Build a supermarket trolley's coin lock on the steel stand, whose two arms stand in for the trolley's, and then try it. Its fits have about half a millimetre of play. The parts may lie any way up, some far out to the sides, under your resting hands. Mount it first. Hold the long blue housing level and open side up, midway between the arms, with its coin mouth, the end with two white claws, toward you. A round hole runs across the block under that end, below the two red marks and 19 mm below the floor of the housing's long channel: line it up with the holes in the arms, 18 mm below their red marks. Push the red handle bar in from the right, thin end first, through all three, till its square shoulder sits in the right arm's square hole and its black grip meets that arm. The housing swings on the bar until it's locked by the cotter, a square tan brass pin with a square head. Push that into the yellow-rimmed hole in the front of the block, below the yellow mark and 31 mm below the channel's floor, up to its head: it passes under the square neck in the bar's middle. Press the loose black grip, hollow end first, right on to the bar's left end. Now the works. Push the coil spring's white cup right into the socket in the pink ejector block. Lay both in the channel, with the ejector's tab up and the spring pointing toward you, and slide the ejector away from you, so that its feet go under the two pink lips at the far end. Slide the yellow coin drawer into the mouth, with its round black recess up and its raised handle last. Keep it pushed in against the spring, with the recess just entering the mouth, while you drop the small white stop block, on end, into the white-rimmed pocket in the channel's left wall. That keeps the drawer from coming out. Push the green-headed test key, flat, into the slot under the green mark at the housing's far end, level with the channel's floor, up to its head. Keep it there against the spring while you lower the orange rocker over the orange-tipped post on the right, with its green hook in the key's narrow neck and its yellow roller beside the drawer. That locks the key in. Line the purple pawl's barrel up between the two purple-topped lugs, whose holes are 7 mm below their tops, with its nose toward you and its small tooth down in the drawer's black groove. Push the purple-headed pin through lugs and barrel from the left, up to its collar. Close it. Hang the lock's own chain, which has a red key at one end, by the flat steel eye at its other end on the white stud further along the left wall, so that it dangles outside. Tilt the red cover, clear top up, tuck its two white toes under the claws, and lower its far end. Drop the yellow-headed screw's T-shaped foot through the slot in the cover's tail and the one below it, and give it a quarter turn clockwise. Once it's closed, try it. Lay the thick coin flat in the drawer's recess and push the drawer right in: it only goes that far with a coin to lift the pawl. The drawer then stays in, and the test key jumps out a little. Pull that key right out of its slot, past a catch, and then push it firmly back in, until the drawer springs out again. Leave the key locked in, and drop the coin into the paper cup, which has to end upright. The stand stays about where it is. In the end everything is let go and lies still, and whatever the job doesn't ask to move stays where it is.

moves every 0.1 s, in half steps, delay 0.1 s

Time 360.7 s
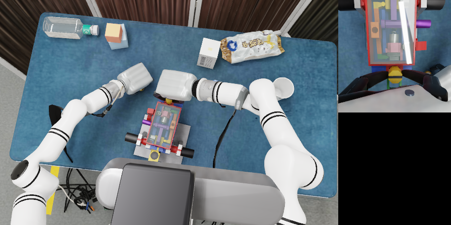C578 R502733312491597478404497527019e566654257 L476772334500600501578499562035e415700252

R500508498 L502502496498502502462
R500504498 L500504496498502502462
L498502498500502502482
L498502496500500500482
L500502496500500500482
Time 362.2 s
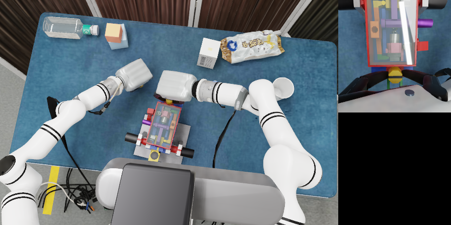C578 R502734312491597478404497527019e566655257 L476762334501600500578499563023e407693255

L498488498
L498494498
hold
L500502496
L500502496
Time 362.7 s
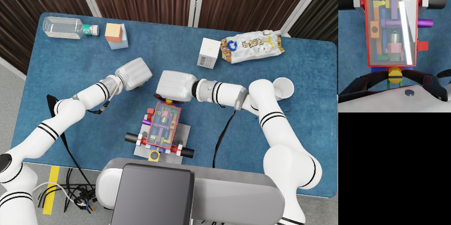C578 R502734312491597478404497527019e566655257 L476760334500600500578499563023e406691255

L500502496
L498504496
L498504498
L498504498
L500504496
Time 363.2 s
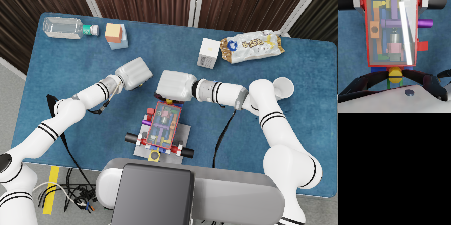C578 R502734312491597478404497527019e566655257 L476760334500600501578499563023e406691255

L501502494
L501502494
L500504496
L498504498
L498504498
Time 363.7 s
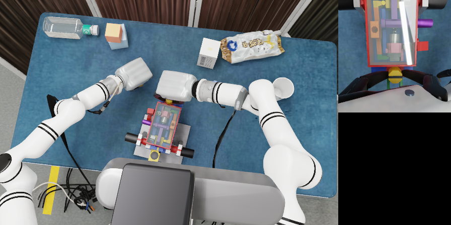C578 R502734312491597478404497527019e566654257 L476760334500600501578499563023e406691255

L500504496
L502504496
L502504496
R498502500500506500490 L500504496
R498502500500512500490 L500504496
R500500500500522500490 L500504496
R502500498500528500490 L499504494
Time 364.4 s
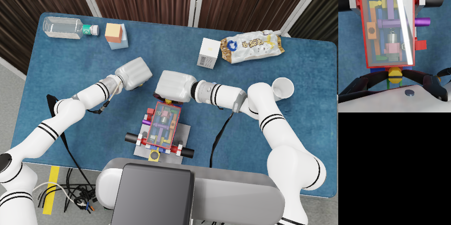C578 R501734312489597480406497534019e569653256 L476760334500600501578499563023e406691255

R504500498498532500490 L499504494
R504500500498532500490 L500504496
R504500500496532500490 L498504498
R502500500496532500490 L498504498
R504500500498528500490 L500504496
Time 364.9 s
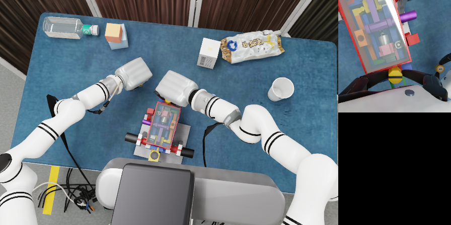C578 R501734312485598483417497555019e579653251 L476760334500600501578499563023e406691255

R504500500496526500490 L499504494
R504500500496516502490 L499504494
R504500500496506502490 L500504496
R504502498 L500504496
R504502498 L500504496
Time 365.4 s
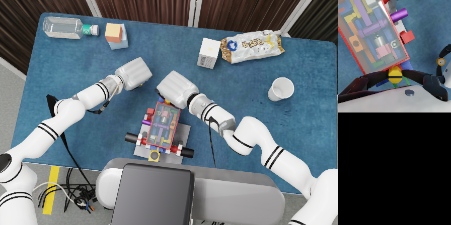C578 R501734312482597485425497566019e587668245 L476760334500600501578499563023e406691255

R504502498 L502504496
R504502500 L502504496
R504502500 L500504496
R504504500 L500504496
R504504500 L500504496
R504502498 L500504496
R504502498 L500504496
R504504500 L500504496
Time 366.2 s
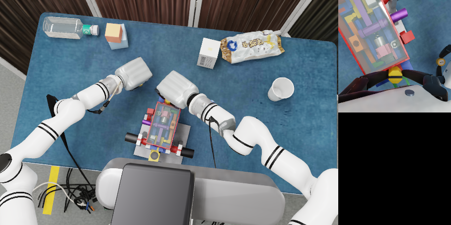C578 R501733312482597485424497565019e587668245 L476760334500600501578499563023e406691255

R504504500 L500504496
R504504500 L500502496
R504504500
R504504500
R504504500
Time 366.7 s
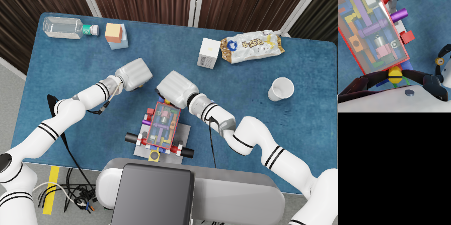C578 R501734312482597485425497566019e587669245 L476760334500600500578500562023e406691255

R504502498
R504502498500508498490
R504502498500516498490
R506502499496526500490
R506504497496532498490
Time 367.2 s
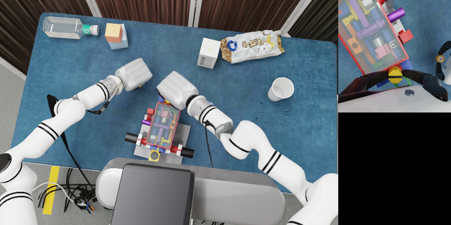C578 R501733312481597486431497573019e585679242 L476760334500600500578500562023e406691255

R506504497498534498490
R506504497498534498490
R506504497498534498490
R506504497498534498490
R504504498498534498490
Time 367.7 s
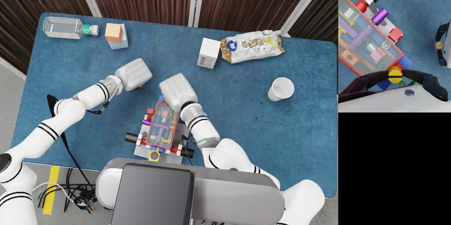C578 R501733312478597491454498589019e577694239 L476760334500600500578500562023e406691255

R504504498500532498490e458508519
R504504498500532498490e459494527
R504504498499530494490
R502504498498532496490
R502506498498534498490e443484530
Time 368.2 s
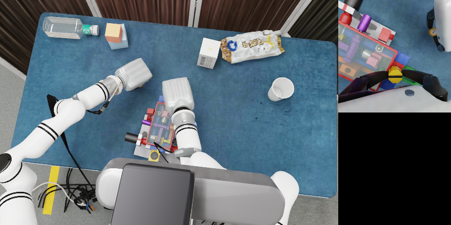C578 R501733312477597498481498598019e565697243 L476760334500600500578500562023e406691255

R502504498498534498490e446472536
R502504498499530494490
R502504498500532496490
R502504498498534498490e436474521
R502504498498530498490e444464524
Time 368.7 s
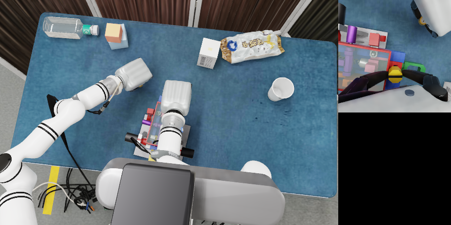C578 R501733313477597506515498599019e548693248 L476760334500600500578500562023e406691255

R504504496497524494490
R504504496498518496490
R504504496498516498490
R504504498498510500490e487478511
R504504496e499478512
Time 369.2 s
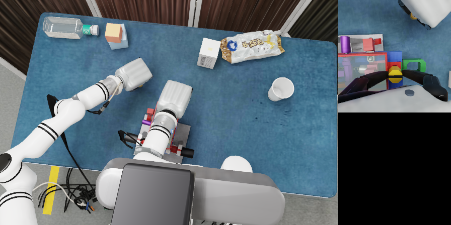C578 R501733313479597509530498595019e539689251 L476760334500600500578500562023e406691255

R504502496
R504504498
R504504498
R504504498
R504502496
R504502496
R504504498
R504504498
R504504498
R504504496
R504502496
R504502498498500498514
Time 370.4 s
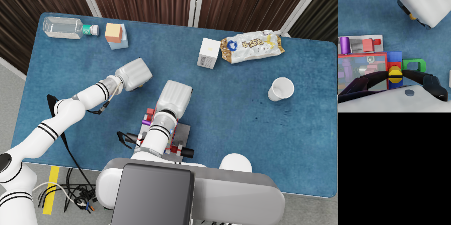C578 R501733313480598509530498595019e539686252 L476760334500600500578500562023e406691255

R504504498498500498513
R504504498498500498508
R506504497
R506504497
R506504497
R506488497
R506474497
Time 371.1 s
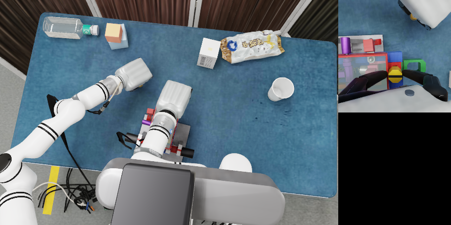C578 R501733312480598508529498596023e539685253 L476760334500600500578500562023e406691255

R506458499
R506448503e502450522
R518466496504492498500e528460519
R533486488507480491500
R544502479507474487500
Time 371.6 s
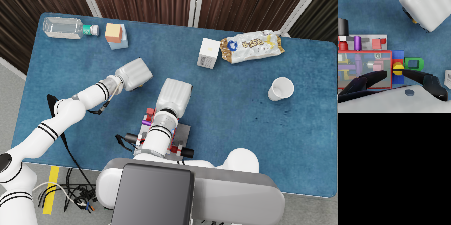C578 R501726310481598507523498597024e543679256 L476760334500600500578500562023e406691255

R544500479509468487500
R542500481509466487505
R542502481509466487505e586478493
R537502486509466487507e583470489
R535502490507466487506
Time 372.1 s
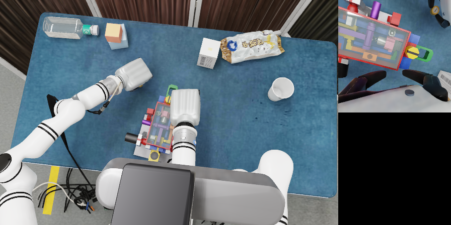C578 R510727304489599508491491599026e563677254 L476760334500600500578500562023e406691255

R532502495507466487507
R530502497509466487506
R523502504509466487507
R519502508509466487507
R516502514509466487508
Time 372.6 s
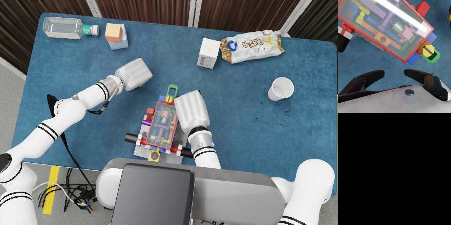C578 R515728302497599512456488589033e582668248 L476760334500600500578500562023e405690256

R514502521508466485506
R509502527509470487507 L499472494500504500490
R505502530507472489506 L499442488502508500490
R505500524505480491505 L495444494504508502490
R505498526507482491507 L493446493504508502490
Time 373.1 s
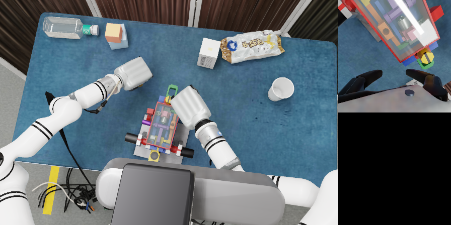C578 R514729306502599516433489574038e590661243 L476753332501600501580499560023e402686256

R501498528507480491506 L495438487502510502490
R501498532507480491505 L495430487504510500490
R505496526505488493500 L495450492502506500490e483484494
R503498528505488493506 L497450488502508500490
R496498535507482493505 L498440482504512502490
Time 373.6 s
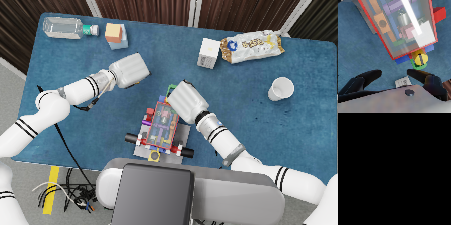C578 R513730311505598520420492560042e591660242 L475738329500600503585498553023e396677256

R494498537507480491500 L498428482504510500490
R501498528503486494500 L497450488502506500490
R497498530505484493500 L497458476504512500490
R492500539507480491500 L498452460506520499490
R490500541507480491500 L499446456504522498490
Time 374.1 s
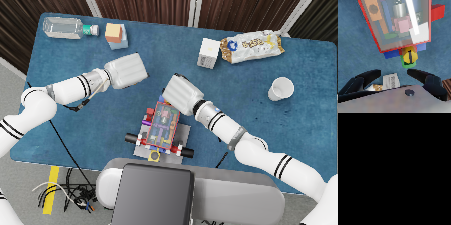C578 R509731317507597525410495543042e590666242 L475724323501600507590496542023e391672253

R491500545507478491500 L504468445504524500490
R489506547505476491500 L509490433506528499490
R492506541504484496500 L510500439506524499490e491532477
R497518525502492498500 L516500440504522500490e496530480
R502534516 L519498436506524501490
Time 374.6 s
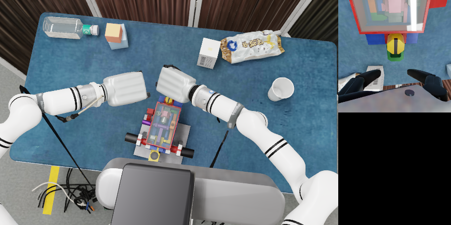C578 R505733325507595530403499526042e583678244 L477720308503599513598495521023e387675248

R505542513502498498500 L521500429506526501490
R507524511 L523504431506524499490
R511506507 L527510431504522500490
R511498509 L527512431504522502490
R511500509 L517508454502516502490
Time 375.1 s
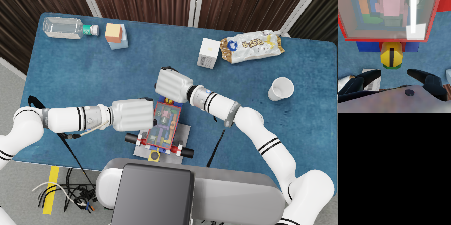C578 R504738326507595530403500524042e580682245 L483721291505598518600495500023e386679245

R513500509 L517516456502516502490e507526493
R511500509 L522524445504518502490e509534489
R511500509 L527528433504520502490
R511500509 L517520456502514500490
R511500509 L516518462502512500490
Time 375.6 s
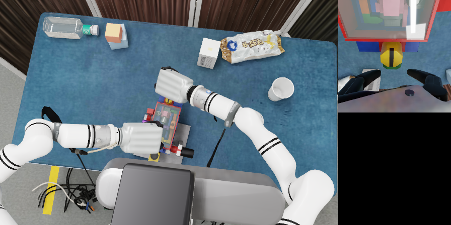C578 R504738326507595530403499524042e580682244 L487726278506598520599497485023e388684243

R511500509 L516520462502510502490
R511500507 L516520460502512502490
R509500505 L511516471502510500490
R504500504 L508512479500506500490
L505514487
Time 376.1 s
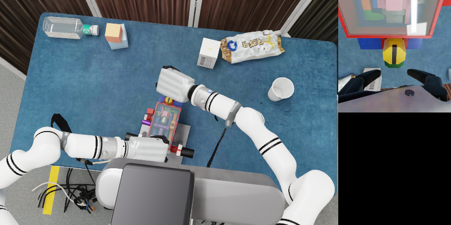C578 R505738326508595531403500525042e580682244 L490730271507597521597498477023e389687242

L504516496
L502516498
L502514500
L502514498
L502516498
